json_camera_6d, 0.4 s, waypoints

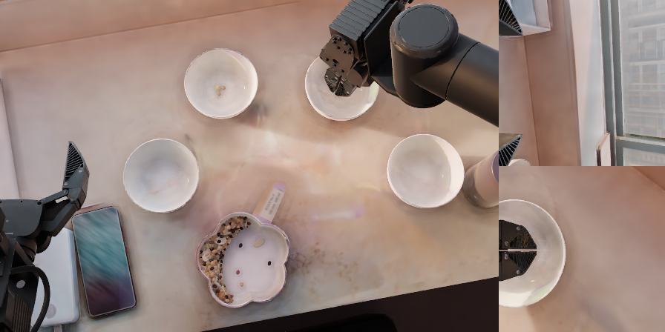R 152 -129 1014, 0 21 98, 77 63 -13, 4. L -286 -40 815, -3 -86 51, 100 -2 2, 108. Camera 998, 0 -22 -98
{"right": {"position": [0.152, -0.129, 1.014], "rotation": [0.643, -0.750, 0.159, 0.766, 0.628, -0.135], "gripper": 0.004}, "left": {"position": [-0.286, -0.040, 0.815], "rotation": [0.006, -0.515, -0.857, 1.000, -0.021, 0.020], "gripper": 0.108}}

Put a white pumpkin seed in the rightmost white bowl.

{"right": {"position": [0.151, -0.122, 1.021], "rotation": [0.643, -0.747, 0.169, 0.766, 0.625, -0.149], "gripper": 0.018}, "left": {"position": [-0.286, -0.040, 0.815], "rotation": [0.007, -0.516, -0.857, 1.000, -0.021, 0.021], "gripper": 0.108}}
